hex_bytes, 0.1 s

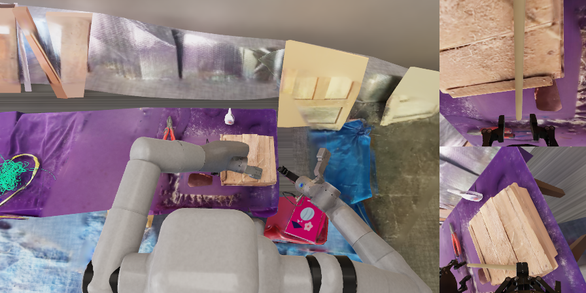R 226 1187 302, -38 74 55, 68 63 -38, 0. L -29 1226 338, -24 94 23, -25 17 -95, 38. Camera 1337, -1 95 32, 100 1 0

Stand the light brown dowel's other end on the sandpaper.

800800800800800800FFF80A80785280080080074C
